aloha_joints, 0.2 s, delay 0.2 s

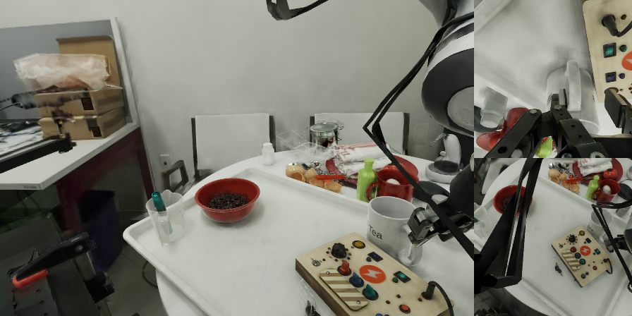R joints -8 57 -30 -90 71 120 -132, 617 -275 112, 27 41 -87, -83 56 0, 45. Camera 159 -362 425, 60 70 -39, 74 -67 -8
[-0.142, 0.997, -0.527, -1.563, 1.233, 2.100, -2.304, 0.51]

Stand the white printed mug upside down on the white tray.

[-0.152, 1.128, -0.479, -1.442, 1.271, 2.136, -2.297, 0.51]
